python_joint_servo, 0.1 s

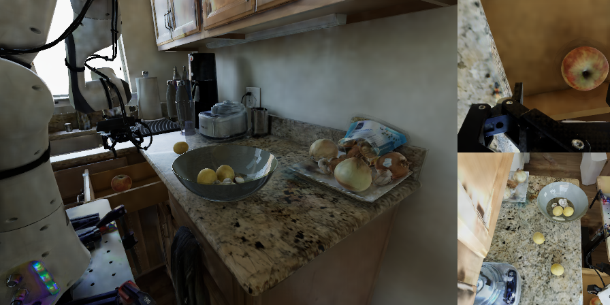R joints 28 27 34 -127 -39 149 19, 251 498 12, 8 2 -100, -95 29 -7, 88. Camera 112 -474 348, 52 77 -36, 82 -57 -3
arm.servo_j([0.481, 0.478, 0.602, -2.209, -0.679, 2.606, 0.327])
arm.gripper.move(0.088)

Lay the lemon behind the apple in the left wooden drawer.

arm.servo_j([0.241, 0.264, 0.706, -2.367, -0.543, 2.587, -0.076])
